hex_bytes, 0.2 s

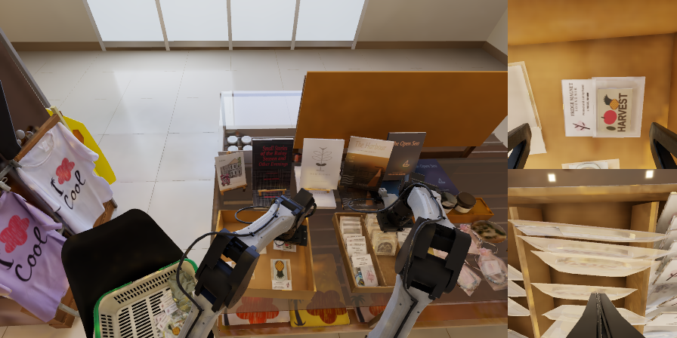R 458 816 464, -2 99 11, 100 2 2, 2. L 109 833 435, 1 98 20, 99 1 -11, 98. Camera 876, 1 74 67, 100 -2 0

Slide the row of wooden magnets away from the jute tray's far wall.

7817FD7F0800800800FB97F681F87E7FC802802000
